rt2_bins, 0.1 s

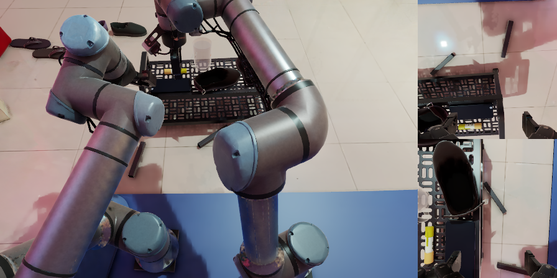R 513 180 386, 0 -1 -100, -99 -12 0, 87. L 376 291 435, 48 0 -88, -2 100 -1, 87. Camera -177 37 985, 56 3 -83, 5 -100 0

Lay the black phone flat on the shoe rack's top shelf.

1 128 128 128 128 128 128 0 128 128 128 128 128 128 0
